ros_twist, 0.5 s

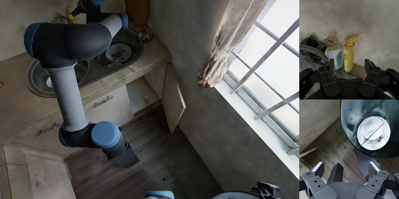R 326 -249 1078, 1 1 -100, -66 -75 -1, 85. L 176 1058 1035, -32 75 -58, 92 40 1, 61. Camera 80 -2 1678, 23 38 -89, 86 -51 0

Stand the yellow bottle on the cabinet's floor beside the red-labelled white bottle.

right_twist: {linear: {x: 0.000, y: 0.000, z: 0.000}, angular: {x: 0.00, y: 0.00, z: 0.00}}
right_gripper: {position: 0.085}
left_twist: {linear: {x: -0.004, y: 0.016, z: 0.000}, angular: {x: 0.01, y: 0.00, z: 0.03}}
left_gripper: {position: 0.061}
